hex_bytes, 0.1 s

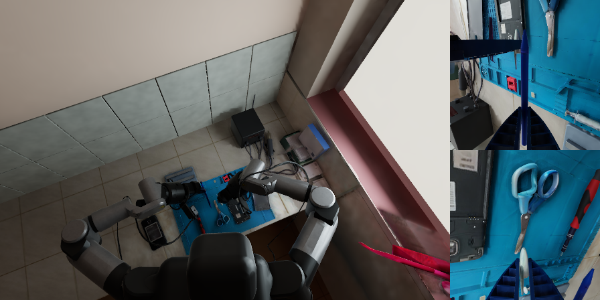R -34 1195 257, -43 89 -17, -69 -44 -58, 9. L -111 1148 291, 59 77 25, -71 64 -29, 6. Camera 1254, -1 92 39, 100 1 0

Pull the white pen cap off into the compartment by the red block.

78A6DE7FF8D386A70FFFF800800800800800800FFF
